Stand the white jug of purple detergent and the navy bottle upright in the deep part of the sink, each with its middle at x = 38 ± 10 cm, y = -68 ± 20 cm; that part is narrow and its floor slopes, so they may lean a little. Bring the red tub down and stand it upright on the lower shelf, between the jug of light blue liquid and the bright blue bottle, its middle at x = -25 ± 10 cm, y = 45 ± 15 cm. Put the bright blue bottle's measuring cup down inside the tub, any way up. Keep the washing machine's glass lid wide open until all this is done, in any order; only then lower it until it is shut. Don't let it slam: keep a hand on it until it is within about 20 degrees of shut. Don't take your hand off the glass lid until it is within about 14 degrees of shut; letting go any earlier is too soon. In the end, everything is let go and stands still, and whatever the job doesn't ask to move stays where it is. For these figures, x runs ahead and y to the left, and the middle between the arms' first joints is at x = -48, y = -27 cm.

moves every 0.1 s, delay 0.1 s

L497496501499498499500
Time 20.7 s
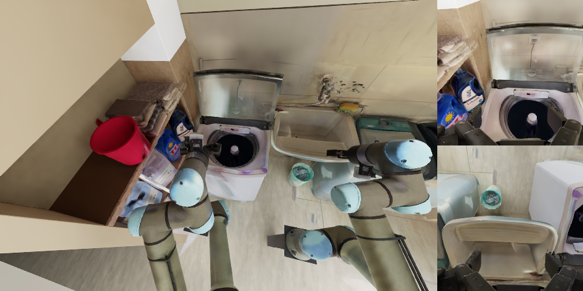C557 R619669338509589546402500519087 L468630343498557582599509496088

L489487502497493497500
L477473505493485494500
L467462508491478493500
L461454512491473492500
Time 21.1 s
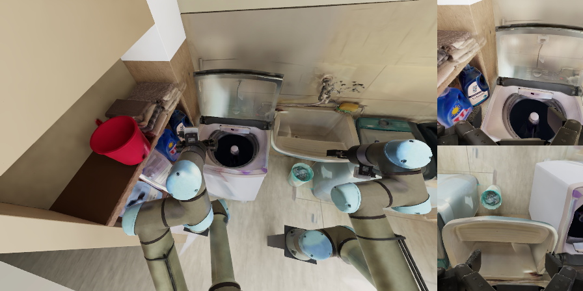C557 R619669338509589546402500519087 L461622344489563577599503512088

L461451515492472494500
L461451517494471495500
L467457518495475498500
L475465516498479499500
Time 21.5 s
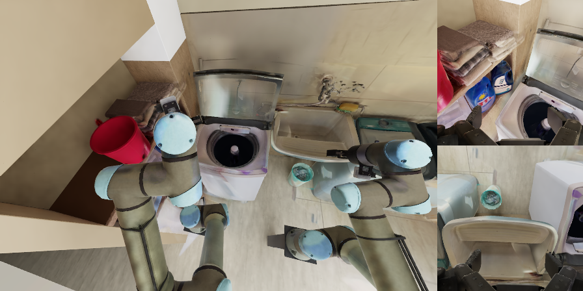C557 R619669338509589546402500519087 L447605349468570564589499545088

L485477511499487500500
L494490505500494500500
L498498501
hold
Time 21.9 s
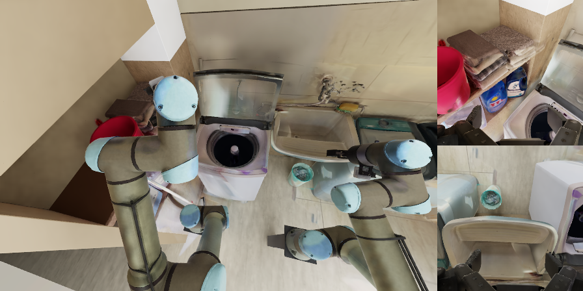C557 R619669338509589546402500519087 L443599352461571559583500555088

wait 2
R486502502500500502500
R472504504499499504500
R447508508499498507500
R434510510498498509500
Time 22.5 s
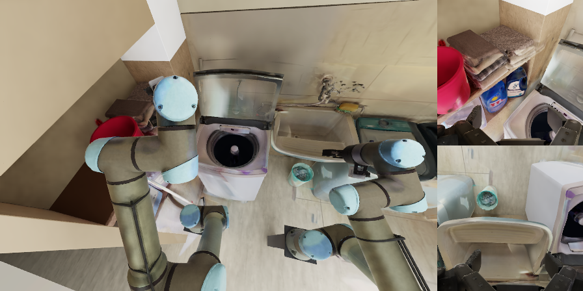C557 R611670339505589545402496518087 L443599352461571559583500555088

R423511511498498510500
R424511511498498510500
R423512511498498510500
R423512511498498511500
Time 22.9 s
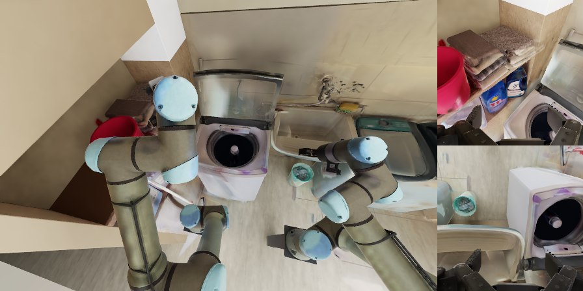C557 R582674343492590543403484516087 L443599352461571559583500555088

R423511511498498511500
R423511511498498511500
R424511512498498510500
R424512512498498510500
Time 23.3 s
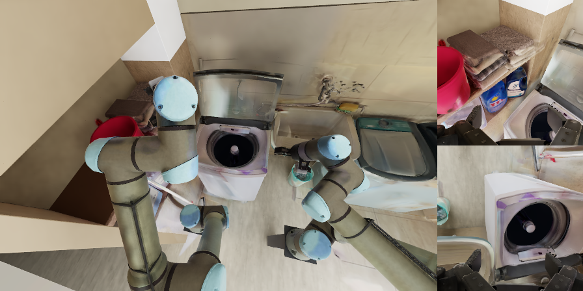C557 R554677347478589540405471514087 L443599352461571559583500555088

R424512512498498510500
R423512511498498511500
R423511511498498510500
R423511511499498510500
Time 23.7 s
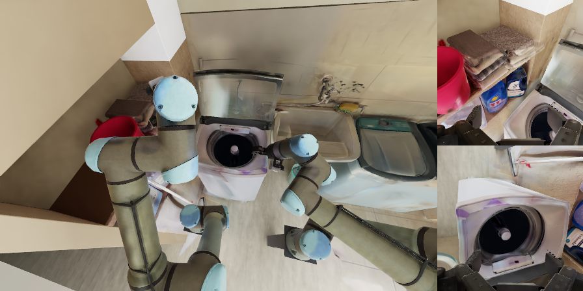C557 R526682351466586537410459512087 L443599352461571559583500555088

R423511511499498510500
R423510511498498511500
R423510511498498511500
R423510511498498511500
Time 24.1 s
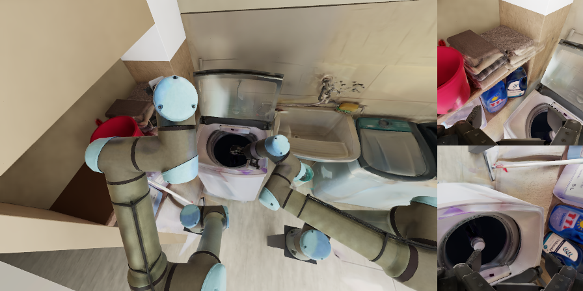C557 R498685355454582535416447511087 L443599352461571559583500555088

R423511511498498510500
R423510511498498510500
R423510511498498510500
R423510511498498511500
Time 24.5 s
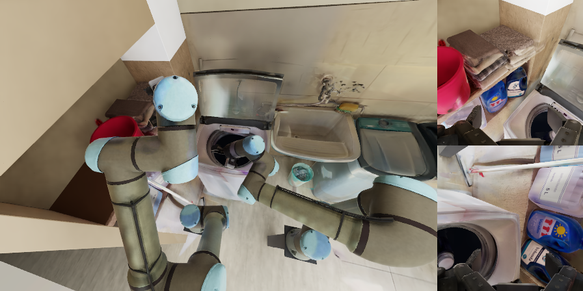C557 R470689359443576532423437510087 L443599352461571559583500555088

R423510511498498511500
R424510510498498511500
R424510506498498511500
R424510503498498511500
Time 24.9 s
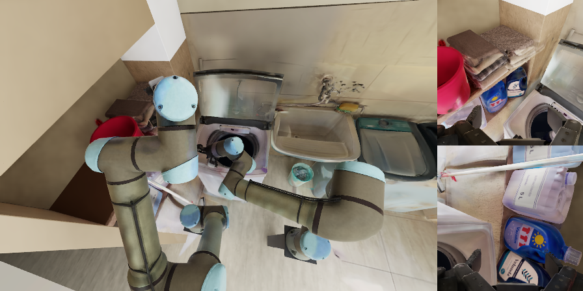C557 R443693362432568528432427510087 L443599352461571559583500555088

R425509497498498511500
R426509494498497511500
R428508487498497512500
R429508484498497513500
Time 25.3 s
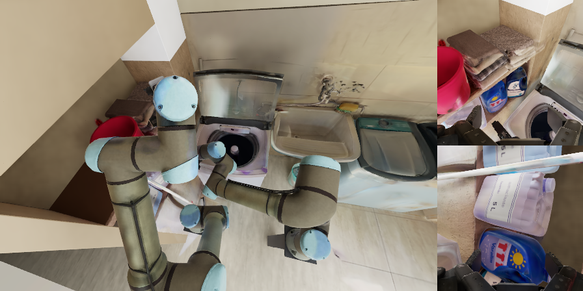C557 R416696360422558524443419510087 L443599352461571559583500555088

R441506483498498511500
R451505487499498509500
R468503490499499505500
R476503493499499504500
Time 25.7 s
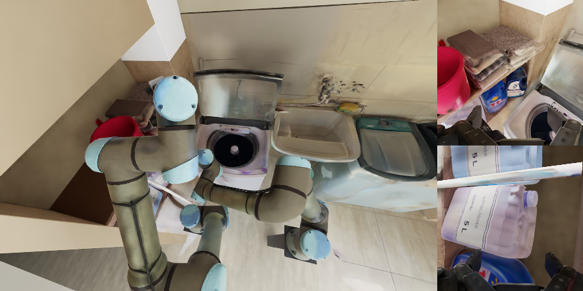C557 R397698355415548521453412510087 L443599352461571559583500555088

R489501496
R494501499
hold
hold
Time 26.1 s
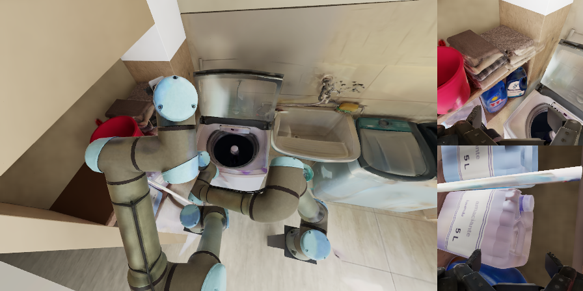C557 R394698354414547521454412511087 L443599352461571559583500555088

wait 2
R485502501499498504460
R471504503497496507460
R456506506495493510460
R453506507494493511462
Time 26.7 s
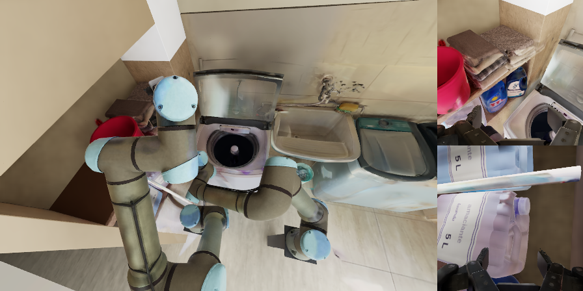C557 R385699354410541515460409512054 L443599352461571559583500555088

R457509510494497505478
R464512512493501499486
R472515516492505492500
R474517516491507489500
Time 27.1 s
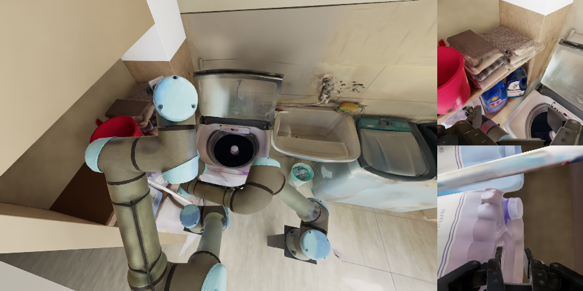C557 R371703358409541510462410520031 L443599352461571559583500555088

R477517515492508488500
R477516513492508488500
R480514508494508491493
R482511503495509493493
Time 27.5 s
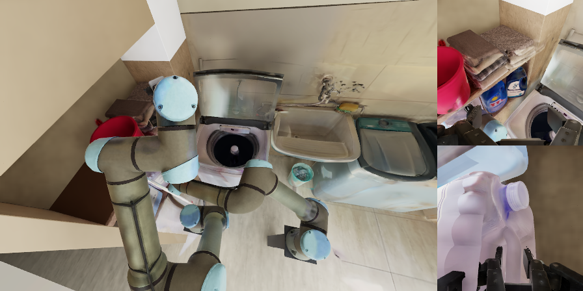C557 R362709363418555515451419533031 L443599352461571559583500555088

R490507500497506496469
R496503500499502498475
R501501501500500500477
R500501501500500500480
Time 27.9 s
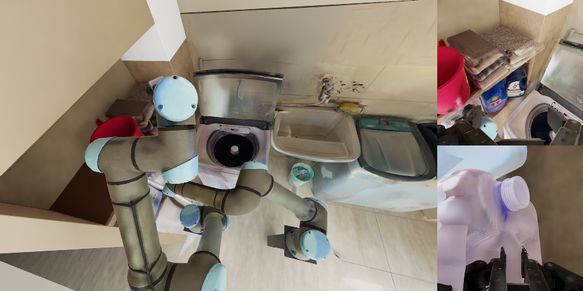C557 R360710363420558517450421537020 L443599352461571559583500555088

R500501501500500500480
R500501501500500500480
hold
hold
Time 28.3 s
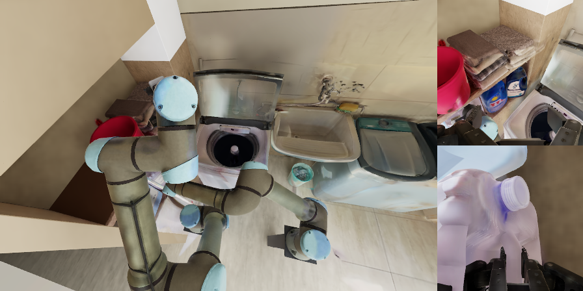C557 R360710363420558517451421537020 L443599352461571559583500555088

hold
hold
R503496499500496500490
R507492497500493500490
R512491500500485500490
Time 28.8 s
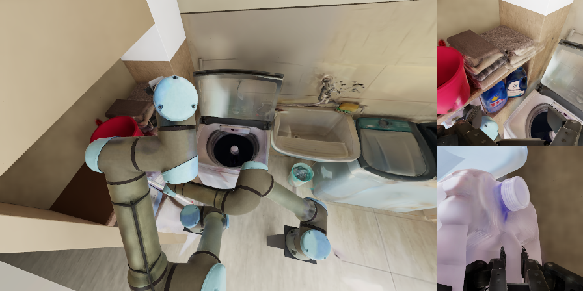C557 R361710362420558514449421535020 L443599352461571559583500555088

R515490504500480500490
R525489503500480501490
R533486499501484501490
R541483491501491501490
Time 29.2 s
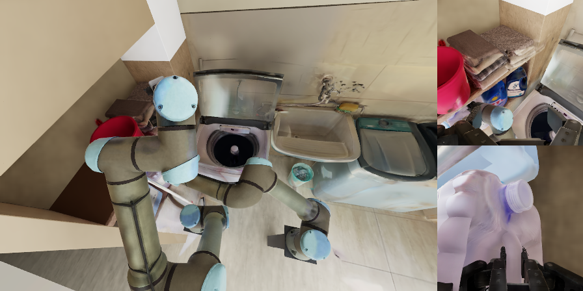C557 R369709362419559495442422523020 L443599352461571559583500555088

R543482490501496501490
R545477488
R500500500500500500490
R500500500
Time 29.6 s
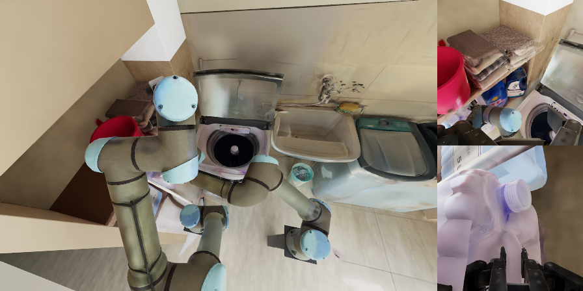C557 R372710363420559492441422521020 L443599352461571559583500555088

R499503498
R498502499
R496501500
R500502498
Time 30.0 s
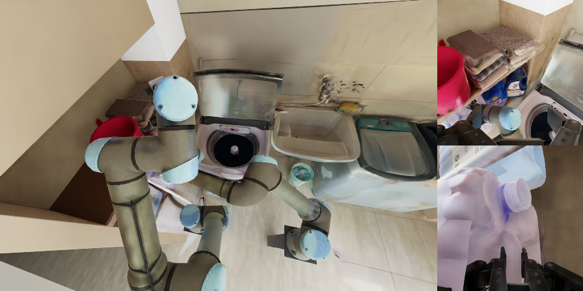C557 R372710363420560492440423521020 L443599352461571559583500555088

R500502498
R501501497501495501490
R502499495501490502490
R503497494501487503490
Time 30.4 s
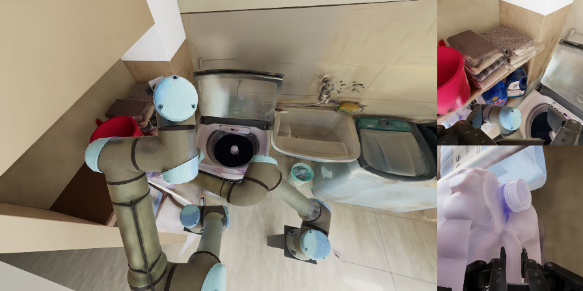C557 R373710362420559489440422518020 L443599352461571559583500555088

R504495495501487503490
R502495497501491502490
R501495498501496501490
R500495500
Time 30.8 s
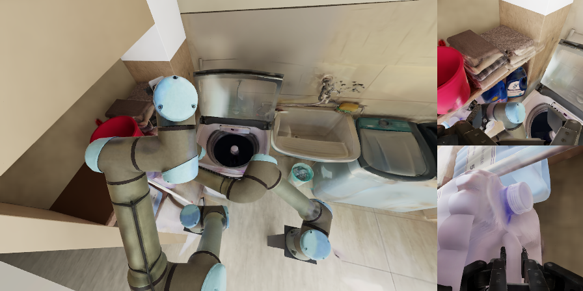C557 R374710361421558479440421510020 L443599352461571559583500555088

R500495500
R499495499
R499495499
R499495499
R500495499
R500496499
R500496500
R500497500
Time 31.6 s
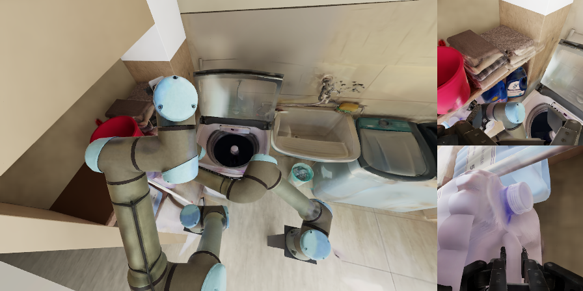C557 R373709361421558480440421510020 L443599352461571559583500555088

R500497500
R500498501
hold
hold
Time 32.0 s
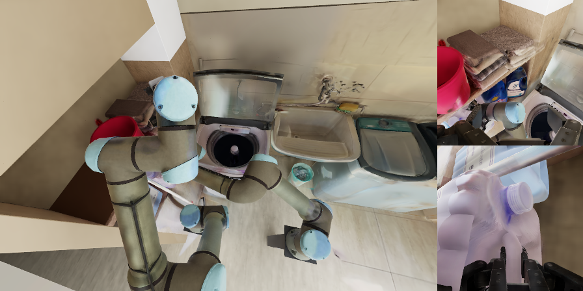C557 R373709361421557480440421510020 L443599352461571559583500555088

hold
hold
R505498499495496500490
R509495498491493500490
R517496497492494500490
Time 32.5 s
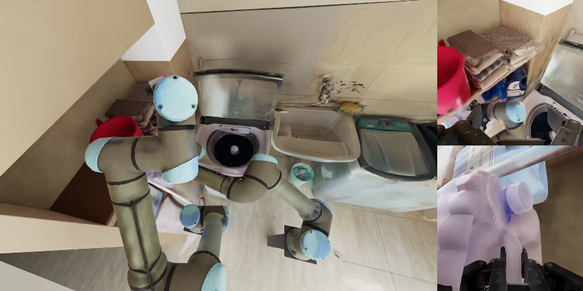C557 R375707360421556474440421511020 L443599352461571559583500555088

R521500496496498500490
R527497494
R529486494
R534476495501502500490
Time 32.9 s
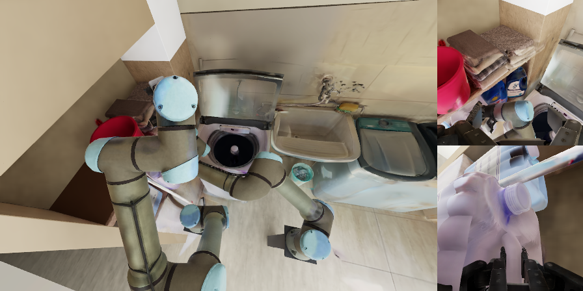C557 R384706359422555470440421513020 L443599352461571559583500555088

R537470498501504500490
R543464503502507499490
R547462507502508499490
R555466514503509499490
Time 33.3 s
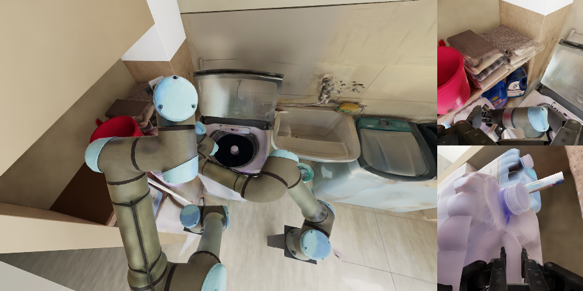C557 R399694359421556477440422516020 L443599352461571559583500555088

R559469518503510500490
R565478525502511500490
R569482529502512499490
R572487531502513499490
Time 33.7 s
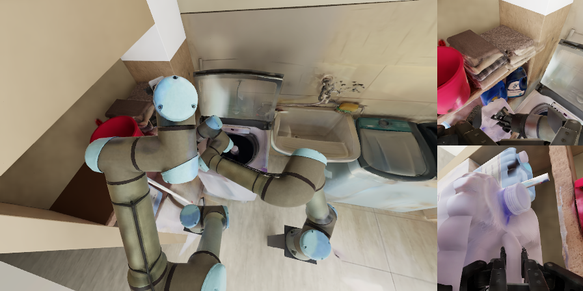C557 R421684368418557489442421521020 L443599352461571559583500555088

R573488529502513499490
R576490525501513500490
R578492522501513499490
R581495516501514499490
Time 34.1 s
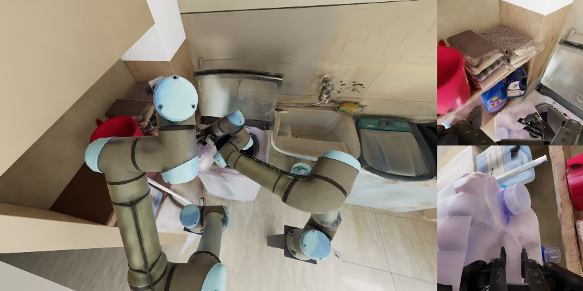C557 R449680378418558504446421529020 L443599352461571559583500555088

R582496512501515499490
R584498509500515500490
R584499508500515500490
R584500507501515499490
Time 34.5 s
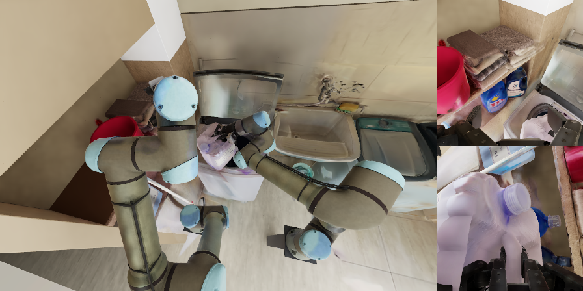C557 R479679382421558519451421538020 L443599352461571559583500555088

R584500507501515499490
R584499507501515499490
R584500507500515500490
R584500507500515499490
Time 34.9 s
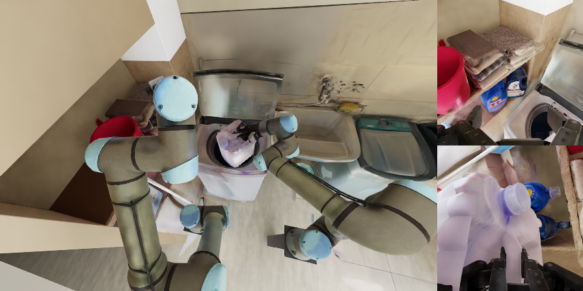C557 R510678385427559534458421546020 L443599352461571559583500555088

R585500509500515499490
R585501510500514499490
R584502511500514499490
R583502511500514500490
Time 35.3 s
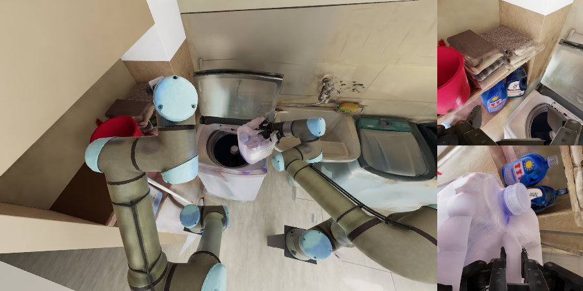C557 R540678389434559547467421552020 L443599352461571559583500555088

R583501513500515499490
R584502514500514500490
R583502516500514499490
R583502518500513500490
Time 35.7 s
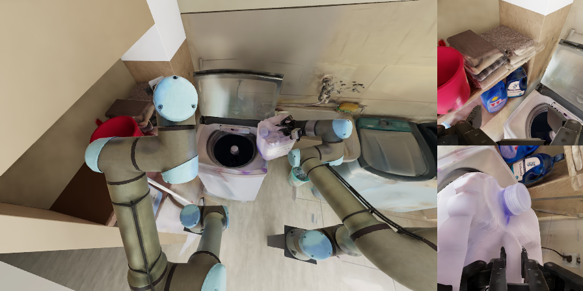C557 R571678394444559559477421557020 L443599352461571559583500555088

R582503520500514500490
R583503521499513500490
R582503522499514500490
R582502522499513500490
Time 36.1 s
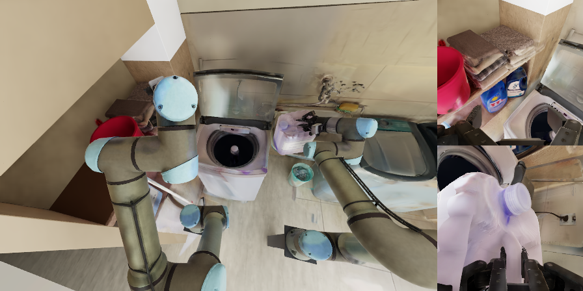C557 R601678402455559567487421560020 L443599352461571559583500555088

R581504521500514500490
R574502519500512500490
R567503518500511500490
R553502514500508500490
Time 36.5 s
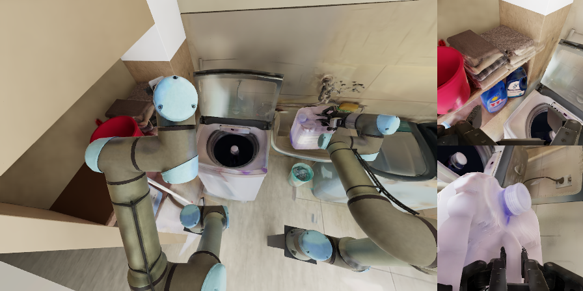C557 R628678409467559574496421561020 L443599352461571559583500555088

R544504512499507500490
R529503508499505500490
R522503506499504500490
R510503503
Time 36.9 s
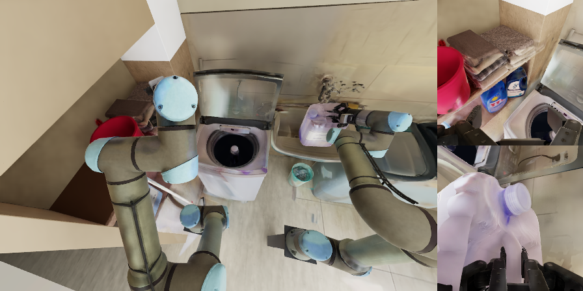C557 R641678412472559576500421562020 L443599352461571559583500555088

R505503502
R501503501
R500503500
R500503500
R500503501
R500502500
R500502500
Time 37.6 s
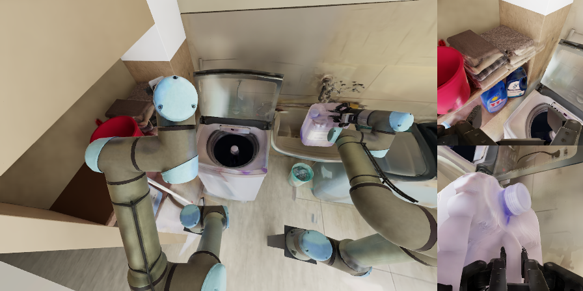C557 R642679413473559576501421562020 L443599352461571559583500555088

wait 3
R506500500
R512500500
R525501500500499501490
R533501500
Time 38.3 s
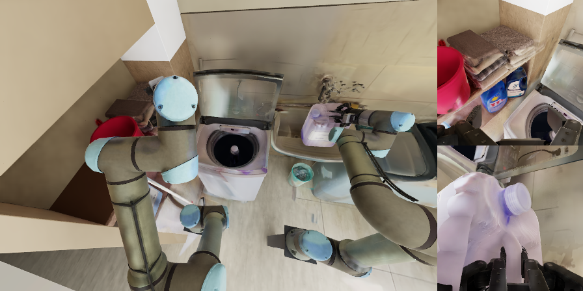C557 R646679413472559576501422562020 L443599352461571559583500555088

R547502500501498502490
R554503500501498502490
R560510508501498502490
R559517515501499502490
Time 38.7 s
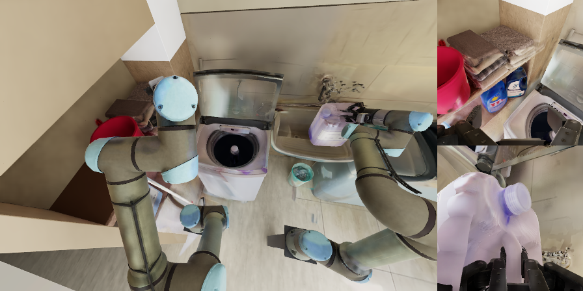C557 R664680413469558575502421561020 L443599352461571559583500555088

R549528528503499502490
R541534534504499501490
R528536542504499501490
R524532545504500500490
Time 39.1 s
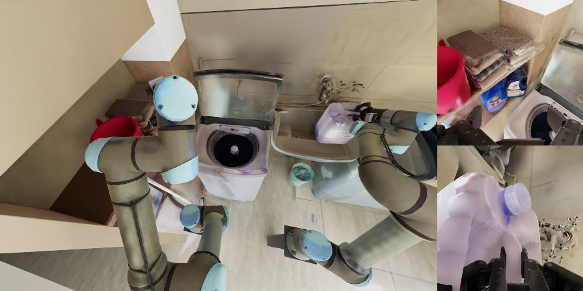C557 R680692425468555577502419558020 L443599352461571559583500555088

R515532547
R511532547
R505543535499500500490
R502552524498500500490
